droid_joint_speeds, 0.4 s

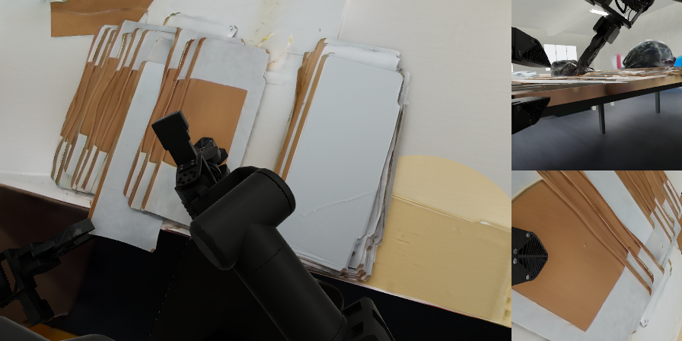R joints -13 -10 53 -113 -37 64 -30, 341 141 44, 47 47 -75, 71 -71 0, 0. L joints 49 25 18 -74 -110 -31 77, 86 319 15, 80 -59 -8, -2 11 -99, 38. Camera 212 -142 719, 16 23 -96, 38 -91 -16

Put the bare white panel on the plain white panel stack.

[-0.08, -0.07, 0.08, 0.05, -0.16, -0.11, -0.10, 1.00, -0.03, -0.01, -0.02, -0.04, 0.01, -0.02, -0.06, 0.74]
